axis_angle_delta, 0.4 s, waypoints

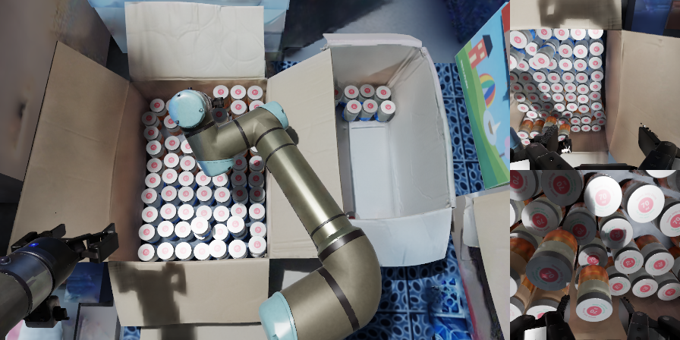R 764 228 165, 48 9 -88, -17 98 0, 56. L 372 367 441, 48 -1 -88, -1 100 -1, 88. Camera 309 57 1073, 27 1 -96, 2 -100 -1

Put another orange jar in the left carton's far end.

right position: -1.9 -12.4 8.8; rotation: -0.48 0.30 0.82 20.5
